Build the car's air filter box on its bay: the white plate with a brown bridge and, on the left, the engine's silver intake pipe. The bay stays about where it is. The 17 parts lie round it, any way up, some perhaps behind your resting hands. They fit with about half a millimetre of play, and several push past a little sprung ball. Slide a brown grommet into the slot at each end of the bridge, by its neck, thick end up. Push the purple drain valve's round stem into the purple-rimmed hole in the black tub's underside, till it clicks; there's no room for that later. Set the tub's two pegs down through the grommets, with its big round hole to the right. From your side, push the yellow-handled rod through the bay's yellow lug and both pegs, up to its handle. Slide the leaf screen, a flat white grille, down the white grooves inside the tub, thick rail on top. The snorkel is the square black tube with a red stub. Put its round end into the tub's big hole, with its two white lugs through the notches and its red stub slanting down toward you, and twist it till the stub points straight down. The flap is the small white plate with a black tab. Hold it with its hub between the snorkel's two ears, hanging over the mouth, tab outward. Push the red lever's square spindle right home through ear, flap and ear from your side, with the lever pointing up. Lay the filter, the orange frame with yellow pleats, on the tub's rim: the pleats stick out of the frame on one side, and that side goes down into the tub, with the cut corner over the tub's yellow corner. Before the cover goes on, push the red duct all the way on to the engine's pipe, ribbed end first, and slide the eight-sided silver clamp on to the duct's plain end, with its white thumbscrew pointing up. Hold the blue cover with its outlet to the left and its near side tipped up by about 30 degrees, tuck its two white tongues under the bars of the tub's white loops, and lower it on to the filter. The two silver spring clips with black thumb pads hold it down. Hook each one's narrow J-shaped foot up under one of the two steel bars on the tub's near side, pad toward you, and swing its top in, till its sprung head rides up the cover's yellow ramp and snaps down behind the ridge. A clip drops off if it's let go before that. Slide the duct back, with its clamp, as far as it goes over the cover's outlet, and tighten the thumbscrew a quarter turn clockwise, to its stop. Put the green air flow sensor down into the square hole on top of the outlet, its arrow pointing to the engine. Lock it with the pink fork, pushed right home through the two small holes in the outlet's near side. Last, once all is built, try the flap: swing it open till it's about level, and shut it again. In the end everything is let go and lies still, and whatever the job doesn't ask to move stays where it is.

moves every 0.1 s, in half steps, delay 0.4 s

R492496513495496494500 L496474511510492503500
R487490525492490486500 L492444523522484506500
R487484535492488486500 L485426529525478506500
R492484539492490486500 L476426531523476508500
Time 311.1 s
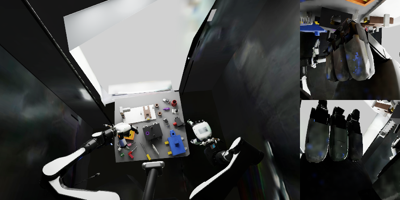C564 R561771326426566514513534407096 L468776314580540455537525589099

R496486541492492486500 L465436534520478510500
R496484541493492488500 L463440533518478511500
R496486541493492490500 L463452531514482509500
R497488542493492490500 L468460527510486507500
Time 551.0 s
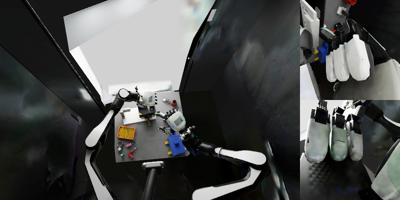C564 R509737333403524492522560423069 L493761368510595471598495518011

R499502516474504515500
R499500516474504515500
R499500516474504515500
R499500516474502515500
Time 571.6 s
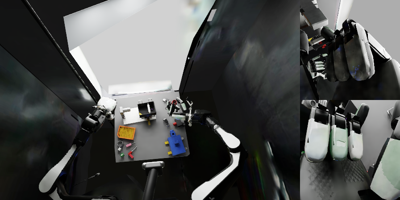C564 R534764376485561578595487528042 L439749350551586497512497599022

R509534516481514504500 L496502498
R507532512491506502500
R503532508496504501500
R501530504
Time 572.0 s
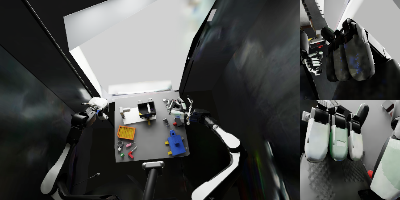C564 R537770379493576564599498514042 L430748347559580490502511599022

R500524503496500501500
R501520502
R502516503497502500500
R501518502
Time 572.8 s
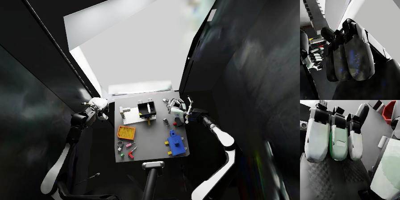C564 R539778382495580560600500509042 L431748347559580490503511599022

hold
hold
hold
R502516503
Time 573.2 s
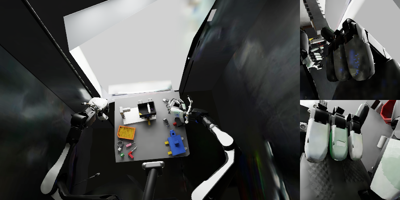C564 R539779382495581559600500508042 L431748347559580489503511599022

R505528504498498501500
R504530502
R498528501
R497524502
R497520502
R497518502
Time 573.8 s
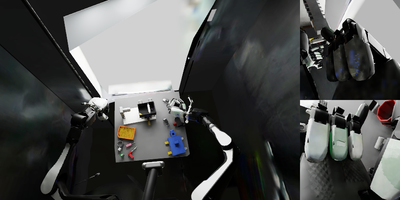C564 R540781383495581559600500509042 L431748347559580489503511599022

R497518502
R500518503
R498516501
R498506501
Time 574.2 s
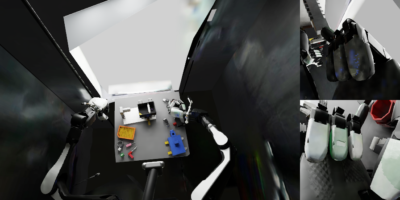C564 R539785384494581558600500509042 L431748347559580489503511599022

R496500501
R497498500498500501460
R500500500498500501460
R500498500500500500475
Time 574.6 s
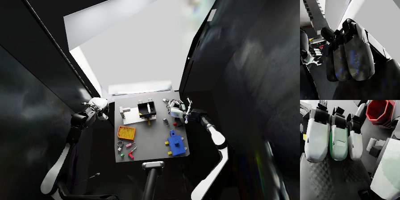C564 R539787385494581558600500509042 L431748347559580489503511599022

R500500500500500500475
R500500500500500500475
hold
hold
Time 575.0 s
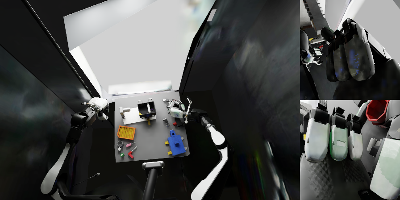C564 R539787385494581558600501509029 L431748347559580489503511599022

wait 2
R498476501504496499490 L526500508509502496500
R497454502510494497490 L553500517517502490500
R498446501517490492490 L568502521521506484500
R504452499520488487490 L572502523521510484500
R506470498514492489490 L552502516514508489500
R503476498515490486490 L553502520515508486500
R500476497520484483490 L559502528517506480500
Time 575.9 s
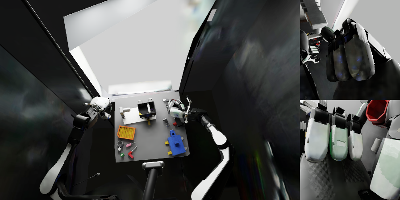C564 R538781384493578562599498514029 L438747350565576496504502600022

R500476497523482480490 L539502518510504487500
R500476497524484482490 L516502505504504499500
R500478497524484482490
R499480496523484480490
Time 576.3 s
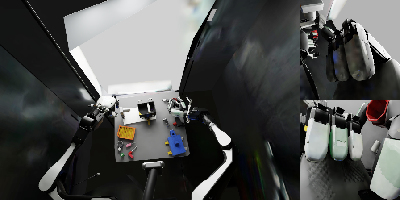C564 R538777384495572570597487520029 L448747354573569501506492599022

R498482497523484480490
R498480497523482480490
R502482499523484480490
R504480502524484482490
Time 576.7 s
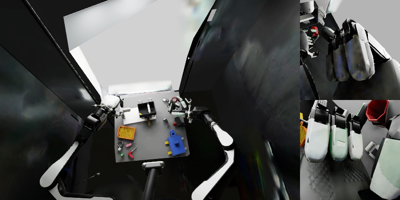C564 R537772383494558581590468529029 L453748355575567500509489599022

R503482500524484482490
R500482500523484480490
R499482498523482480490
R497482500524482482490
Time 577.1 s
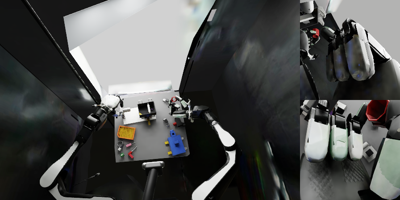C564 R536769382490545589581451533029 L453748355575567501509489599022

R496484498524482482490
R496484498524482482490
R496484498522484483490
R497482500522484483490
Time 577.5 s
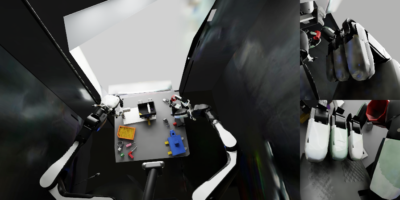C564 R535766381483531593569436534029 L452748355575567501509489599022

R494482499525482483490
R492484499525482483490
R489486498522482483490
R482486496522480483490
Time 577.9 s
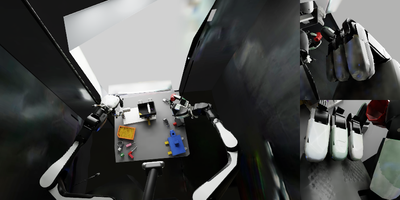C564 R534763380474519595556423530029 L452748355575567501509489599022

R482486496524480485490
R483486498524480485490
R484486499522482483490
R484484499524482485490
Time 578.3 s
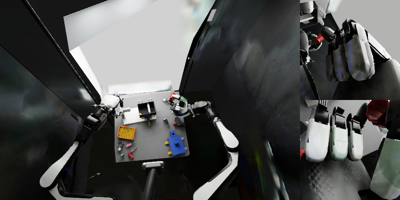C564 R532761379464508593544413524029 L452748355575567501509489599022

R480484497524480485490
R480486497524480485490
R476484495524480485490
R474484495524480485490
